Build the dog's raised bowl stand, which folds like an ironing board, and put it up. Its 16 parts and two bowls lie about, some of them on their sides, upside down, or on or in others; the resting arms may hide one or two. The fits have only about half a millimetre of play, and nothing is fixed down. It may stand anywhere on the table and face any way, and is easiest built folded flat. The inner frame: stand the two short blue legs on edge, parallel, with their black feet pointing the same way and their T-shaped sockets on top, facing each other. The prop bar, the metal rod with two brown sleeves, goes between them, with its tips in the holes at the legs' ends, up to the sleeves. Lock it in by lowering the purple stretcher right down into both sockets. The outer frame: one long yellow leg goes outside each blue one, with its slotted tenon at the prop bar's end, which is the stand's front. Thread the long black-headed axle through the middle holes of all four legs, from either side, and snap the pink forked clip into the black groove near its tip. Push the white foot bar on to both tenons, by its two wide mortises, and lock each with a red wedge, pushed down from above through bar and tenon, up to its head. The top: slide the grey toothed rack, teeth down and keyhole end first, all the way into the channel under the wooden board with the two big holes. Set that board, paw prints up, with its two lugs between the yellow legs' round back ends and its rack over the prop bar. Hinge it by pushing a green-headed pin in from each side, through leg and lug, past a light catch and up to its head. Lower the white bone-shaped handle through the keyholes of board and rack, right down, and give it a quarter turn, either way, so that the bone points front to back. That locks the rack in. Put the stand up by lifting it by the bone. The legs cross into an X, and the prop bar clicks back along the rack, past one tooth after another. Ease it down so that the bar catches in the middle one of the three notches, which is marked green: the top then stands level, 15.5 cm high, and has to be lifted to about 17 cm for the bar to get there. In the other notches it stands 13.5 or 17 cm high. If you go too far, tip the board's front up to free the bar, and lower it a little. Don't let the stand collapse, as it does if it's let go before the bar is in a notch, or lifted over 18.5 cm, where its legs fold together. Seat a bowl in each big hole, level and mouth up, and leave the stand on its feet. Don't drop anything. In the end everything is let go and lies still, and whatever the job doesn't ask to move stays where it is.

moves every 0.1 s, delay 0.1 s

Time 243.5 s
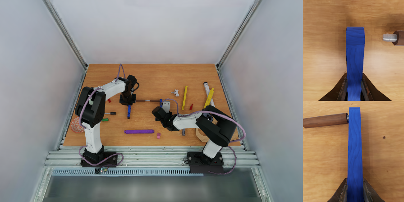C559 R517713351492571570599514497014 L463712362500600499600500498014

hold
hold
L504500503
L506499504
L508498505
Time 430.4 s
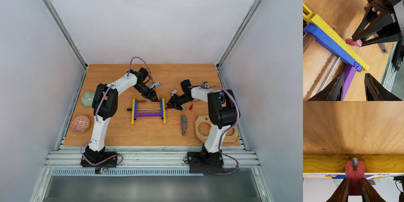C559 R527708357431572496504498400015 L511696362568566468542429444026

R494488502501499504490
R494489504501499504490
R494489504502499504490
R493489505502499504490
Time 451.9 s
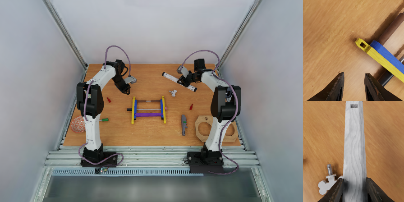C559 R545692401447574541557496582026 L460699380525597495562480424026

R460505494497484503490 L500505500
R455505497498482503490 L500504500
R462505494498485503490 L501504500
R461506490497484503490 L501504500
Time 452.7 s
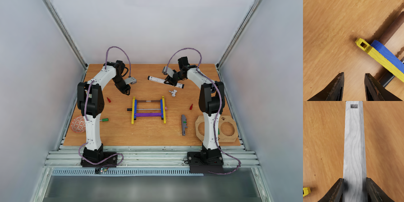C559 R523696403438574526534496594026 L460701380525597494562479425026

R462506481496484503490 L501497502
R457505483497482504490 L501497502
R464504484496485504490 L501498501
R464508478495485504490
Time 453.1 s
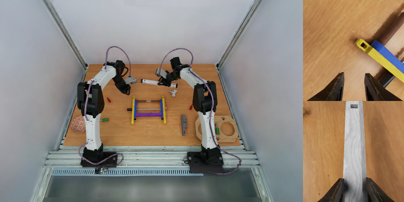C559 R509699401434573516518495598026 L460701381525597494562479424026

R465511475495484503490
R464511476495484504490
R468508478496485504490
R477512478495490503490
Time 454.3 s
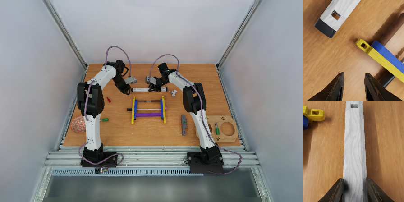C559 R495711394432573503500496600026 L460701381525597494562479424026

R494511489496498503490
R496510489495499503490
R497510489494499502490
R498508489494499502490
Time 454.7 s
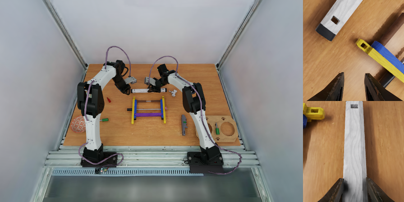C559 R494712394431573504500495600026 L460701381525597494562479424026

R498506489494499502490
R498505489494499503490
R497504489495499503490
R498504490495499502490
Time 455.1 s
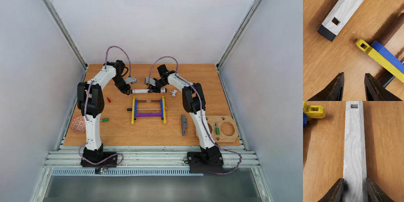C559 R494713393431572502499496600026 L460701381525597494562479424026

R498503492496499502490
R499501495
R500501496
R501501498
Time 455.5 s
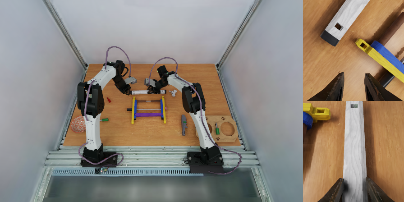C559 R493713392429571500499499600026 L460701380525597494562479424026

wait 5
R501501495
R501501491
R502501488
R502501488
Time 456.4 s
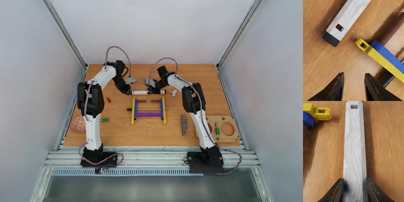C559 R493713391428570500498498600026 L460701380525597494562479424026

R502501487498501498490
R502501487498501497490
R502502484498501497490
R502502485498501496490
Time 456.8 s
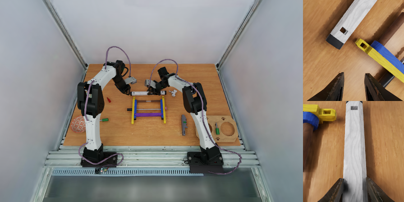C559 R493713389427569500499499600026 L460701380525597494562479424026

R502501488499501496490
R502501492499501496490
R503501494500501496490
R503501494499501496490
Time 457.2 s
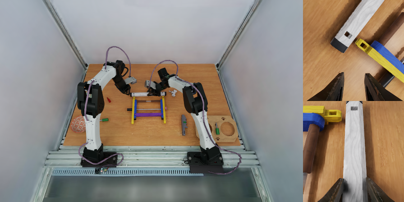C559 R493713387427568499499500600026 L460701380525597494562479424026

R503501494499501496490
R502501495499501496490
R503501497500500496490
R503501498501500496490
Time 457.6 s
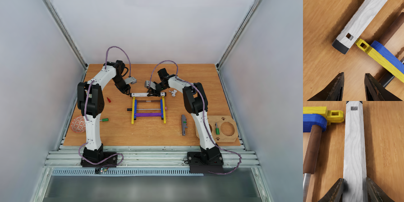C559 R493713386427569499499501600026 L460701380525597494562479424026

R503501500502500496490
R503501500501500497490
R503502501
R503503501
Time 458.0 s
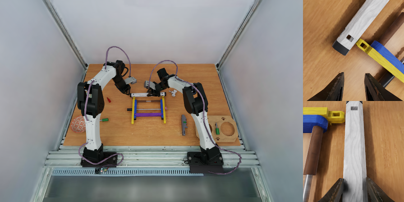C559 R493713386428570499499500600026 L460701380525597494562479424026

R503503501
R503502500
R503502500
R503502500
R503502500
R502502500
R502502501
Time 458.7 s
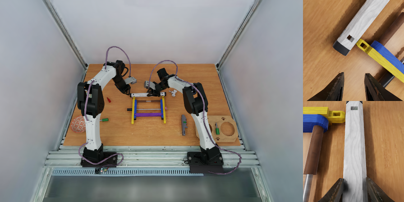C559 R493713386429570499499500600026 L460701380525597494562479424026

R502502501
R502502501
R501502502
R501502502
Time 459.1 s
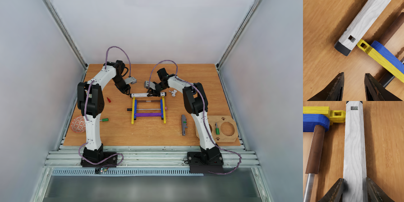C559 R493713385429570498498501600026 L460701380525597494562479424026

R501502502
R501502502
R502503503501502502490
R504504504501502504490
R503504502501502504490
R501504500501502503490
R501502500
R501502501
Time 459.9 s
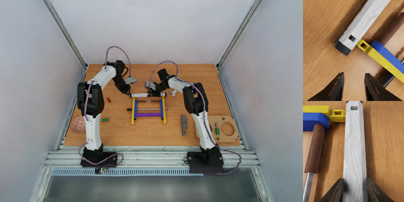C559 R493713385427569499498500600026 L460701380525597494562479424026

R501502501
R501502501
R501502501
R501502501
R501502500
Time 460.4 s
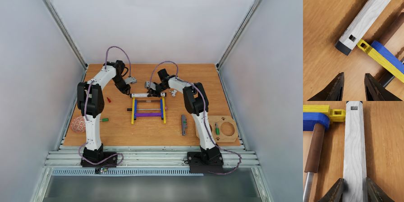C559 R493713385427569499498499600026 L460701380525597494562479424026

R501502500
R501502500
R501502500
R501502500
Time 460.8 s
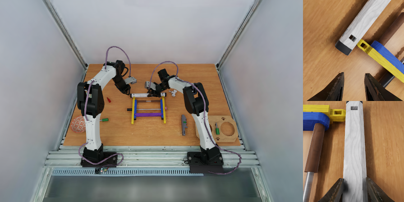C559 R493713385427569500499499600026 L460701380525597494562479424026

R501502499
R501502497
R501501496
R500501496
R500500495
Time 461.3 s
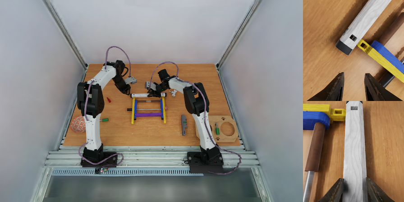C559 R494713385427569501499498600026 L460701380525597494562479424026

R500500494498502500490
R499500492498502500490
R499500491497502500490
R500500490
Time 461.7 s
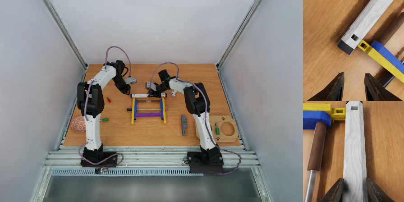C559 R494713384427569502500498600026 L460701380525597494562479424026

R499500489
R499500487
R498500487
R497500486
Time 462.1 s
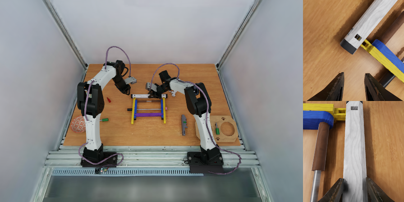C559 R495713382428569502502498600026 L460701380525597494562479424026

R496500485
R495500484
R494500484
R494500486
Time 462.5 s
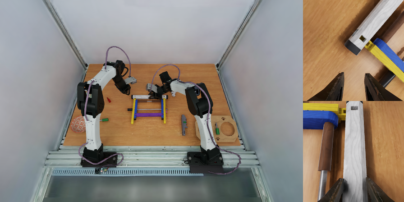C559 R496713381428569503502498600026 L460701380525597494562479424026

R493500488
R494500492
R495500495
R495500496
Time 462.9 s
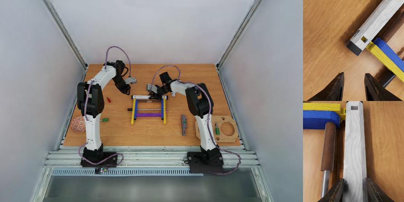C559 R496713380428569504503498600026 L460701380525597494562479424026

R495500496
R495500496
R495500496
R495500496
R495500496
R495501497
R495501498
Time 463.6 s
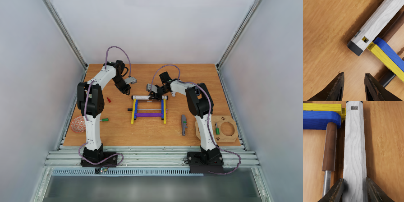C559 R496713380428570503503499600026 L460701380525597494562479424026

R495501498
R495501498
R496501498
R496500499
